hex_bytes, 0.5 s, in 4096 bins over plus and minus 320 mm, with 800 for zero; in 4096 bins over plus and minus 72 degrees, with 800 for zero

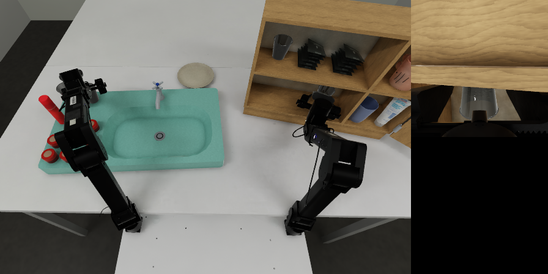R 490 740 668, 47 22 85, -87 -2 49, 81. L -504 713 705, -32 58 75, -92 0 -39, 82. Camera 837, 0 84 54, 100 0 0

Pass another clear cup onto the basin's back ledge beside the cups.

7F580084A8057FC8058B781F6805E99AD80393A000
